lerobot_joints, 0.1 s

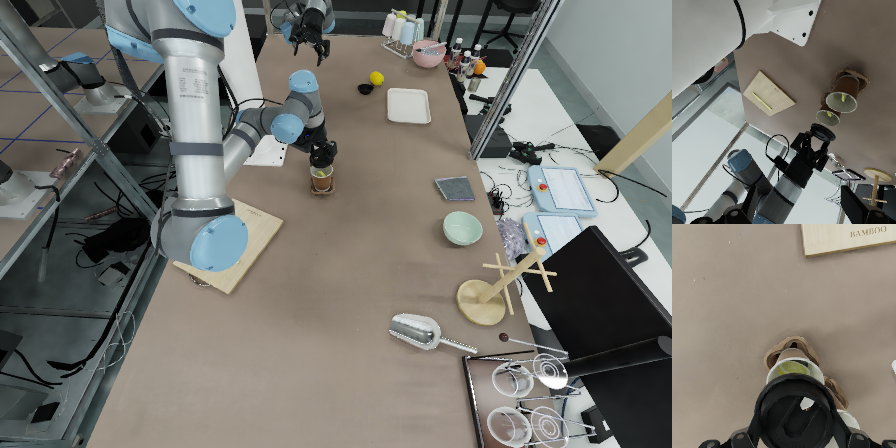R joints 29 -87 133 -84 106 192, 317 -266 192, 11 17 -98, -86 51 -1, 74. L joints -28 -116 -123 -140 -120 -217, 250 -5 403, -9 -87 -48, 87 16 -46, 87. Camera 413 -1070 914, -3 57 -82, 100 6 1
{"right_j1.pos": 28.8, "right_j2.pos": -87.0, "right_j3.pos": 132.8, "right_j4.pos": -83.9, "right_j5.pos": 106.1, "right_j6.pos": 192.4, "right_grip.pos": 84, "left_j1.pos": -27.5, "left_j2.pos": -116.3, "left_j3.pos": -123.2, "left_j4.pos": -140.2, "left_j5.pos": -120.4, "left_j6.pos": -216.7, "left_grip.pos": 100}

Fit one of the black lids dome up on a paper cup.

{"right_j1.pos": 26.1, "right_j2.pos": -84.6, "right_j3.pos": 126.7, "right_j4.pos": -84.3, "right_j5.pos": 104.8, "right_j6.pos": 192.9, "right_grip.pos": 50, "left_j1.pos": -27.5, "left_j2.pos": -116.3, "left_j3.pos": -123.2, "left_j4.pos": -140.2, "left_j5.pos": -120.4, "left_j6.pos": -216.7, "left_grip.pos": 100}
